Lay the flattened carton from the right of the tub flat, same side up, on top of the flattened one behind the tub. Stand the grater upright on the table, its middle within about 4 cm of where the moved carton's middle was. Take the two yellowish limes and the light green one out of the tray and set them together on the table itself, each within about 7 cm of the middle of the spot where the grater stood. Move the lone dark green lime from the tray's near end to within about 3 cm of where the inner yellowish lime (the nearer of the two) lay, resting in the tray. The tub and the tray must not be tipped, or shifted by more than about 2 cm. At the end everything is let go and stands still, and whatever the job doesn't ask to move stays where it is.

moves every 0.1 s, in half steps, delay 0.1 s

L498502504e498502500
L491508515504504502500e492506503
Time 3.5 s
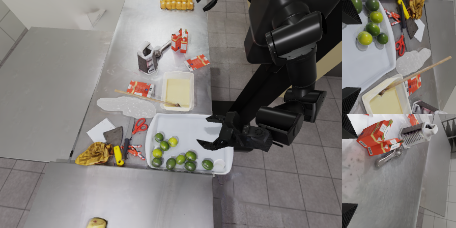C564 R542665533422556472468502595103e650646492 L526668314429560536544499590104e636648342

L478516533508508501500e484512505
L467526552512512503500e474518508
L457528573514518503500e467524510
L450534593516522503500e457528515
L441532614516528507500e449530517
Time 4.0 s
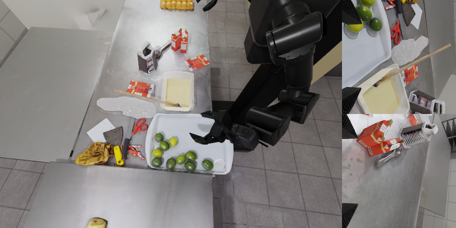C564 R542665533422556472468502595103e650646492 L518674328433555550555492583104e630651344

L437532634518532507500e443530522
L438528652520536507500e435530522
L439520672519540509500e429530525
L446514688517546509500e426528529
L457506703515552509500e420524529
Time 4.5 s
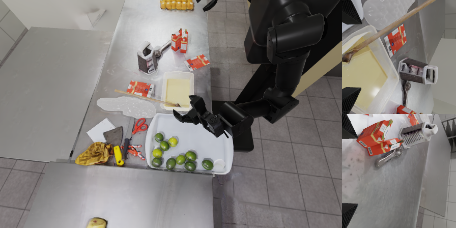C564 R542665533422556472468502595103e650646492 L504682372455542579582485555104e613659350

L470498712511554509500e416520532
L488492717507558512500e416516534
L506488716505562514500e416510534
L526488709501562514500e416504534
L545492697495564516500e418500535
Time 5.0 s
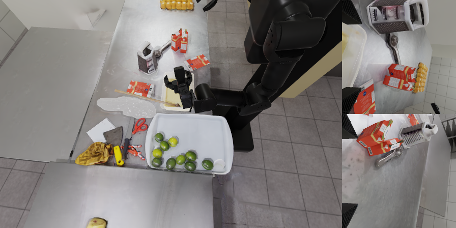C564 R542665533422556472468502595103e650646492 L505682419492537593599492511104e596661356

L564496680491566519500e420494535
L575504659487566519500e422490533
L583514635483564521500e426486531
L585524609481562521500e432484531
L586534583479558521500e436482528
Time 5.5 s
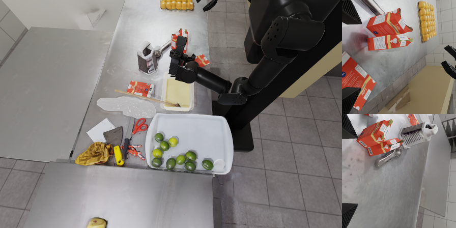C564 R542665533422556472468502595103e650646492 L525686455536551579590505456104e578659364

L578542559475554522500e442480526
L572546535475552522500e445478524
L559548518475548522500e451478521
L546550503475542520500e457480519
L536546494477536518500e463480516
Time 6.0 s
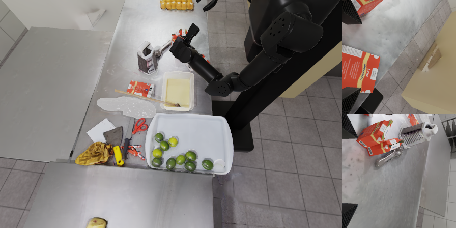C564 R542665533422556472468502595103e650646492 L543700463552574543559504420104e566655369

L525540488481530515500e469484512
L517534485485524513500e477486510
L509524487489518511500e482490507
L503514492492510507500e488494507
L500504498496504502500e494496504
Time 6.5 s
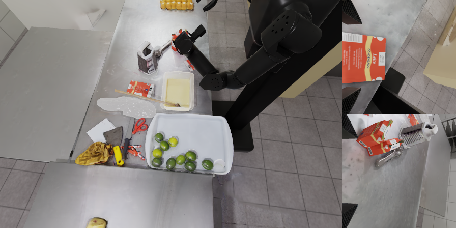C564 R542665533422556472468502595103e650646492 L546706460551582526546500411104e561652371

hold
hold
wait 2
L500510498502502502500
L500522494506502502500
L499532490506500502500
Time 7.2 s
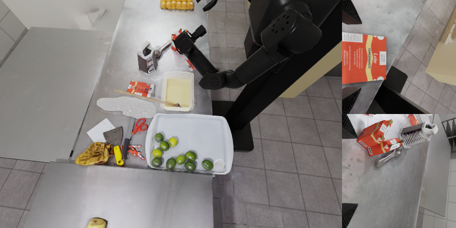C564 R542665533422556472468502595103e650646492 L546707460551582527544503410104e560652370

L499536486504498502500e480490465
L501532486504500502500e474486464
L490534477500502506500
L493522486
L498520494
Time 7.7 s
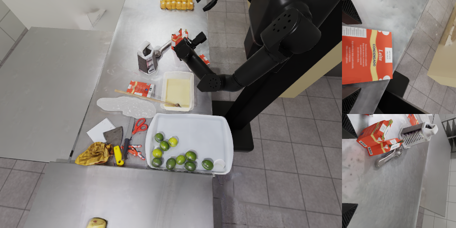C564 R542665533422556472468502595103e650646492 L546715458549582530544506411104e557650366

L500522498e481488491
L500516498e481488489
L493508490
L488508503
L487508515
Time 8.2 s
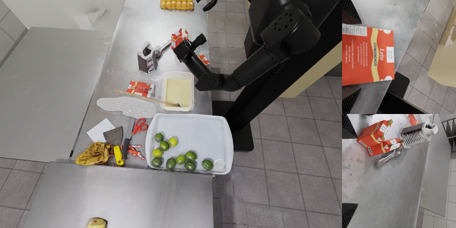C564 R542665533422556472468502595103e650646492 L546716459550581531544507410105e555649366

L489510513
L500500500
L500500500
L503496490
L505496492
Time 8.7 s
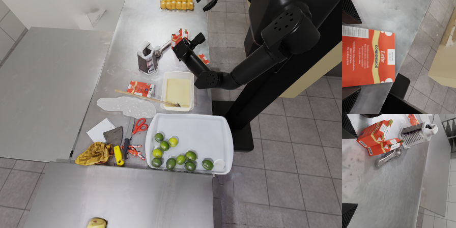C564 R542665533422556472468502595103e650646492 L545716460549582530544506411104e554648367

L504500494e502502494
hold
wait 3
L500504498502502498500
L498506498
L494508498500502500500
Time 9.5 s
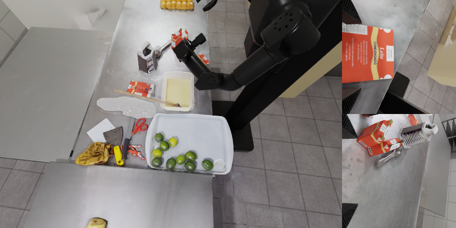C564 R542665533422556472468502595103e650646492 L546716459550581530543507410104e554648366

L494504502e486490501
L496504500e488490497
L494504498
L492504501
L494504502
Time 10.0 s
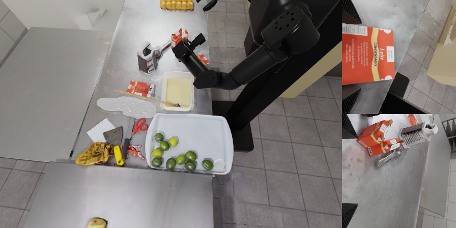C564 R542665533422556472468502595103e650646492 L546716460551581530543507410105e552647367

L494504502
L494504504e484488505
L496506504496500500500e483486509
L494508498494502500500
L494510498492500499500
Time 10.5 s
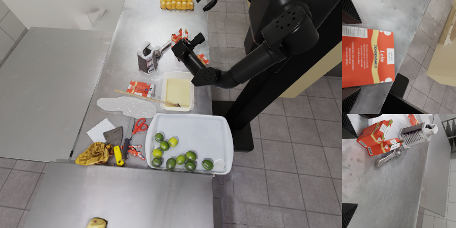C564 R542665533422556472468502595103e650646492 L545717461551581529542506410105e550645368

L494510500492500499500
L494510500492500499500
L496510500494500498500
L496508498e488488505
L498508498e490490499
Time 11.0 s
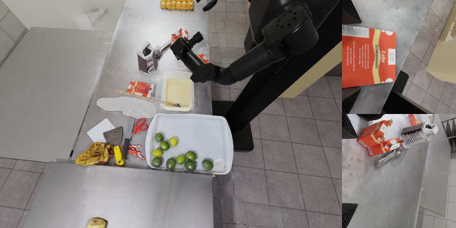C564 R542665533422556472468502595103e650646492 L545717462553580526543501409105e549644372

L496508494
L493508492
L495508492
L495508492
L496508494
L496508494
L495508492
L495508492
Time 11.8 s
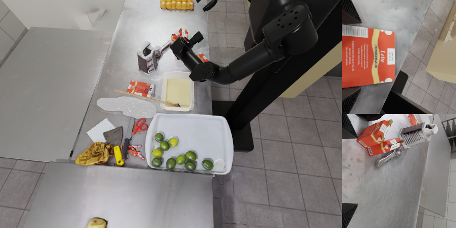C564 R542665533422556472468502595103e650646492 L545717462553581526542501409105e548643372

L496508494
L496508494
L495508492
L495508492498498502488
L496508494498498502488
L496508494498500502490
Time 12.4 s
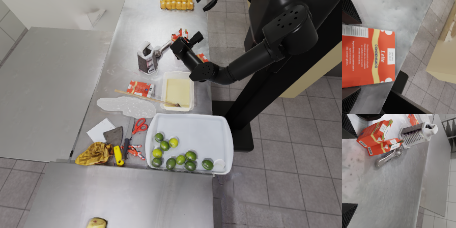C564 R542665533422556472468502595103e650646492 L545717462553581526542501409103e548643372

L496510494496500502491
L496510494496498500492
L496508494498498500492
L496508494
L496508494
L495502492
L493496492
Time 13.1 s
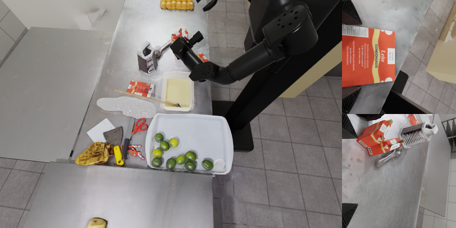C564 R542665533422556472468502595103e650646492 L545717462553581526542501409102e548643371

L491484491
L489474493
L488468497
L486468497e479482487
L488468497e477480487
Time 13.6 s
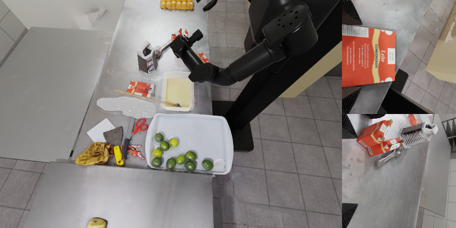C564 R542665533422556472468502595103e650646492 L544711461554580526543500410102e546642369

L484472493
L490478497
L494488498
L496494500
L496498500
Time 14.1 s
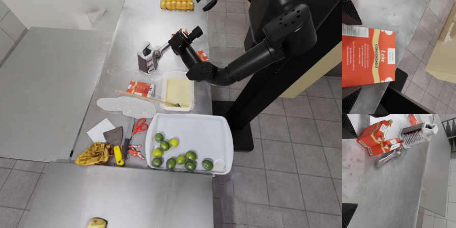C564 R542665533422556472468502595103e650646492 L542708460553581525543500410102e544640367

L496498500
hold
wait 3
L492494499500496500490e498498494
L468478496504480496490e496498472
L433454490512460493490e496494440
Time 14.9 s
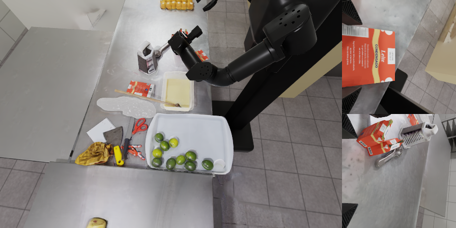C564 R542665533422556472468502595103e650646492 L540705460552580529548500412102e544639362

L400434472513444491490e496490410
L378418446513434491490e501482390
L363406421512428493490e508472375
L363400393508426495490e515464369
L376400374504430500490e526454370
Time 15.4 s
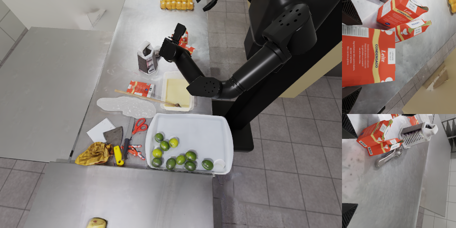C564 R542665533422556472468502595103e650646492 L507681443527571565592502460102e545632337

L401404362500438502490e532448378
L429418364494448504490e537448393
L454434379490458505490e534452414
L476454405490470505490e530460438
L488474441494484502490e520474463
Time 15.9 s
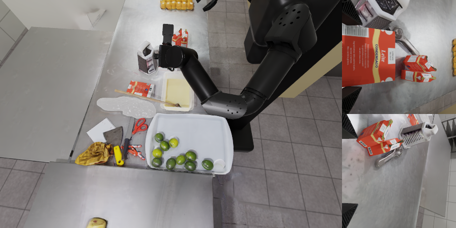C564 R542665533422556472468502595103e650646492 L493664417500574567600504496102e551623317

L496492474498494500490e509490483
L500500494
hold
hold
hold
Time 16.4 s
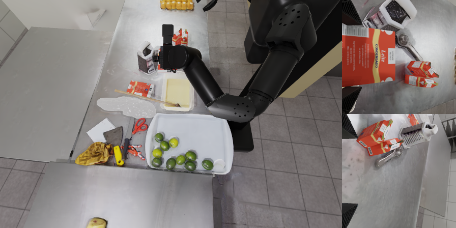C564 R542665533422556472468502595103e650646492 L492663414498575566600504499102e553621314

hold
L494502502500498502490e500502502
L468498508502490504490e495508510
L437494516509480507490e489518523
L405490522513470511490e486528535
L385494522515462509490e483536547
L371496518515454509490e480540557
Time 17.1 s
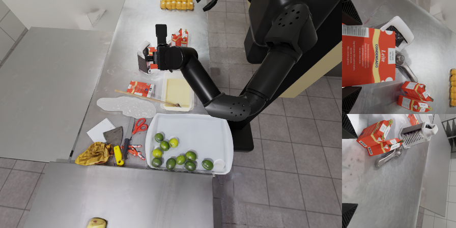C564 R542665533422556472468502595103e650646492 L470662417474568568596512525102e550626321

L362504509516448507490e482544565
L367516497516444503490e487548573
L379538482514440497490e491548579
L398558475512438493490e496546584
L422580469509440485490e500544586
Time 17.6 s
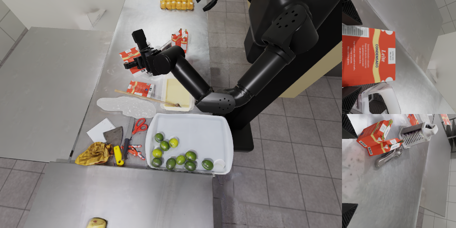C564 R542665533422556472468502595103e650646492 L440667411441561553573511568102e548636337

L452602469507444480490e502538586
L478614471502448476490e505534584
L507622480498454474490e509528582
L525620490496462472490e511524573
L542610499496470472490e512518565
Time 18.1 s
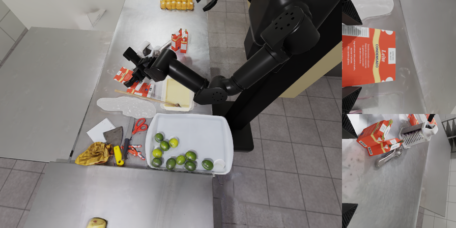C564 R542665533422556472468502595103e650646492 L434695402436574524536501593102e549643355

L544592503496476476490e512514553
L541568507497484482490e511510539
L529542508499492488490e508506524
L512518507e503502510
L502504504
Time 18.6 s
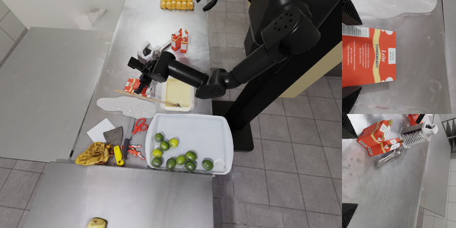C564 R542665533422556472468502595103e650646492 L442709402444582514524500597102e550646364

hold
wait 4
L500512502
L500524500
L502532500
L504532500
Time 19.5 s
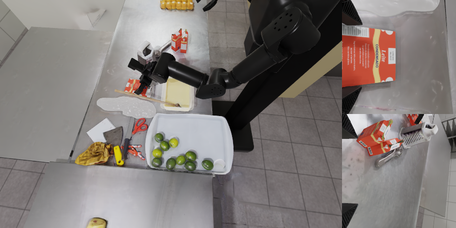C564 R542665533422556472468502595103e650646492 L441712402444582514524500597102e550646364

L504526500498500500514e495496478
L504520500e492494476
L499516484
L499516488
L502514494
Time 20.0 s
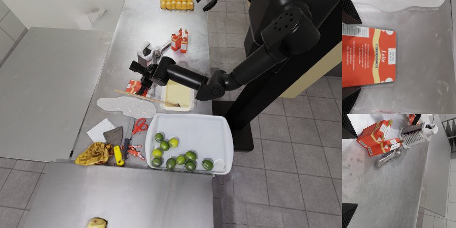C564 R542665533422556472468502595103e650646492 L441716403443581514524500597104e550645362

L506512494
L504494496
L504480498
L498470496e491492479
L498480496e490490475
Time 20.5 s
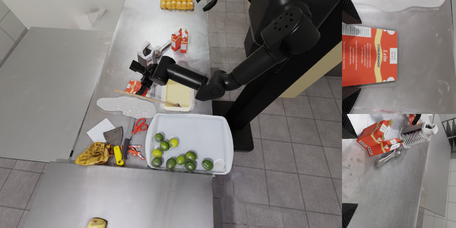C564 R542665533422556472468502595103e650646492 L443714404445582514524499597104e549645361

L493478486498500502476
L498472494500500500476
L496466496500500500480
L494472496500500502492
L496486496
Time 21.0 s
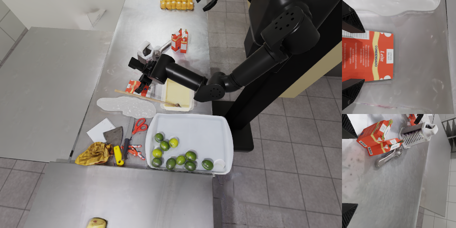C564 R542665533422556472468502595103e650646492 L442708403444582514524499597081e548643358

L500496496e495494488
L502502494e495494488
L497500490
L498500494
hold
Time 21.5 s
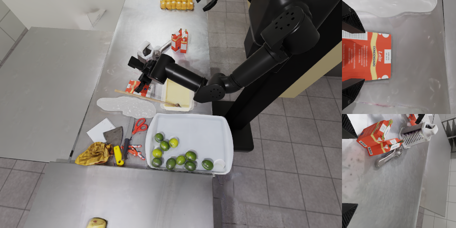C564 R542665533422556472468502595103e650646492 L442708402444582514524500597081e548643357

hold
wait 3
L504498500e502502500
L514490503506496498500e510508497
L528480506512490495500e522518495
L540470501516486495500e534526492
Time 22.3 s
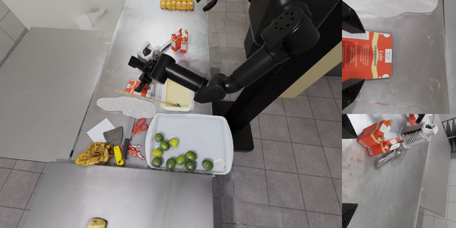C564 R542665533422556472468502595103e650646492 L444706403445582515521496598081e550645356

L554460494518486495500e545534489
L563450480518484497500e557538486
L568442462516482499500e565540486
L572438441512484499500e569538485
L575436423508484503500e571534485
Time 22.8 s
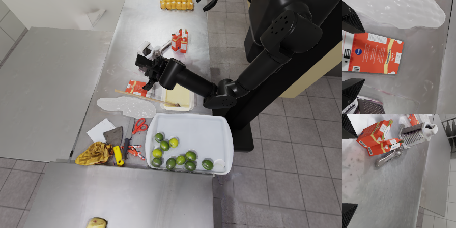C564 R542665533422556472468502595103e650646492 L460691396445581519508482598081e562652353

L574434411503484508500e575532485
L576442407497486508500e573526485
L570448409493488511500e565520486
L561456420491490511500e557516488
L550466437493492509500e546510493
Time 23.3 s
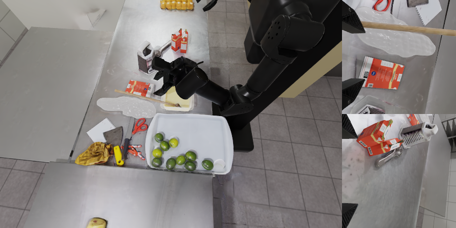C564 R542665533422556472468502595103e650646492 L477675375437577510499486599081e577658349

L531480460496494504500e530506496
L515494483e514504499
L506502496
hold
hold
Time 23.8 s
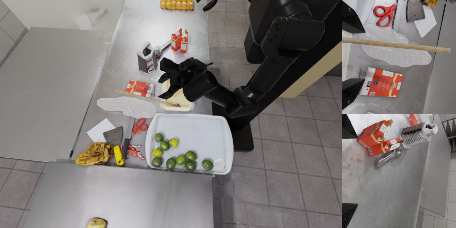C564 R542665533422556472468502595103e650646492 L480673370435576507497488599081e582659348

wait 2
L501506492500496500500e506500500
L504520468500486496500e515500491
L510540433501472490500e527500478
L517560399501460484500e538498465
L528572372499452482500e547496457
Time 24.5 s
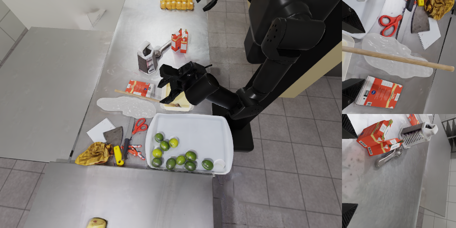C564 R542665533422556472468502595103e650646492 L481679359438579497478486597081e587659345

L539576353495446482500e555492452
L548572343491444485500e557488452
L556562342489446489500e557486454
L558548350489452491500e551484457
L556536370489460493500e544482461
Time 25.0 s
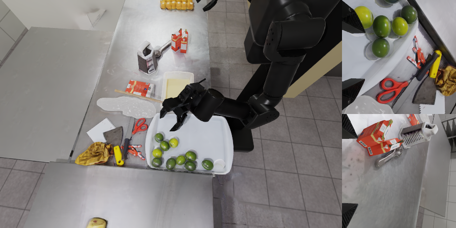C564 R542665533422556472468502595103e650646492 L492694322455583467435495576081e598656335

L545522397490468497500e532484470
L530512438492482497500e521490483
L514506475496494498500e509496491
L503502492
hold
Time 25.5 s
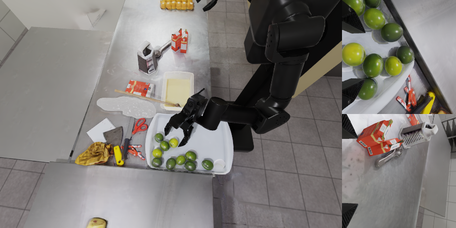C564 R542665533422556472468502595103e650646492 L498697308462582457425500566081e603654330

hold
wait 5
R494502496e496504500
R475508486494498502500e482512503
R448514469488494505500e462522506
R421518453482490507500e442532508
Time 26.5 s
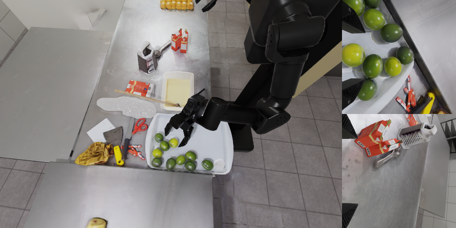C564 R537667531422554469466505594103e645648493 L498697308462582457425500566081e604654330

R398518435481486509500e424540509
R376514414479482509500e408540510
R361506393479478509500e392538511
R352496375482474507500e381534512
R351488359486470505500e369524513
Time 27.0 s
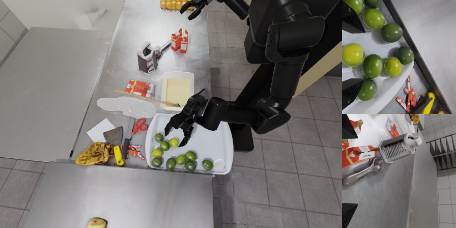C564 R504671505427542446449519584103e620656495 L498697308462582457425500566081e604654330

R354476349490466505500e363514513
R362468345498464504500e360500511
R376464346506464502500e360488511
R392462351512466501500e366476509
R407464366518468501500e374466508
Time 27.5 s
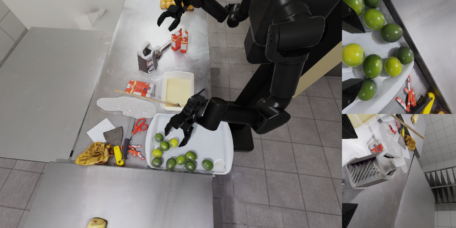C564 R476666472443543430429518568103e592656498 L498697308462582457425500566081e604654330

R422470387524472500500e384458508
R436474408528476500500e396454507
R447480429528482500500e412454506
R457484449526486500500e428456505
R466488466522490501500e442460506
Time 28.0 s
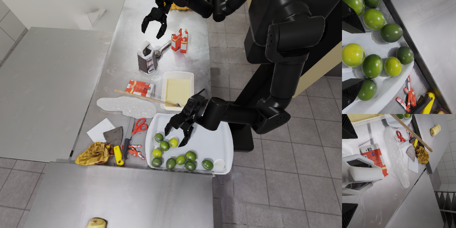C564 R461661451457559431418505556103e569647499 L498697308462582457425500566081e604654330

R475490480518494501500e458470505
R483494491512496501500e476482502
R492498497e490492501
hold
hold
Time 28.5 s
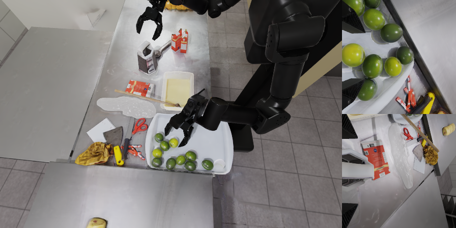C564 R458660448459564435416500554103e562642499 L498697308462582457425500566081e604654330

hold
hold
R498510496500502500460
R495522492500502500460
R497530486500502500460
R497532488500502498476
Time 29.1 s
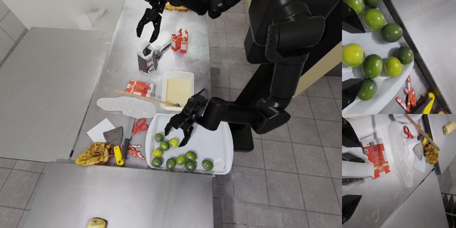C564 R457663447457564436417499555066e562643499 L498697308462582457425500566081e604654330

R497532486500502498492e504502502
R495530488e504502506
R495530492500502500500
R495526492
R501518492500502498460
